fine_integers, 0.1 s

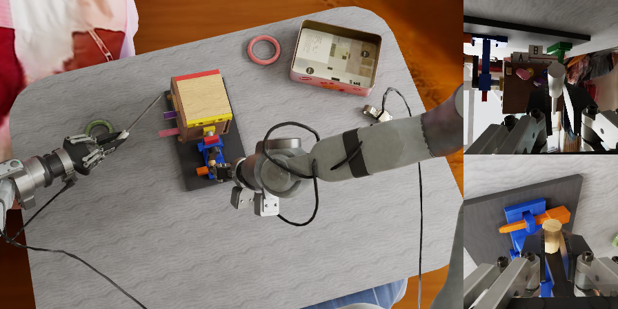R 470 5 92, 42 39 -82, 0 90 43, 17. L 583 189 129, 31 -89 -33, 93 36 -11, 13. Camera 106 63 1254, 31 -9 -95, -26 -97 0
46970,530,9200,1318,26509,5919,1667,58319,18937,12898,10704,17090,-8974,1283

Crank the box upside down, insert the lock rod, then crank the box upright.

47104,-107,9185,1324,26482,5879,938,58391,18936,12948,10661,17092,-8947,578
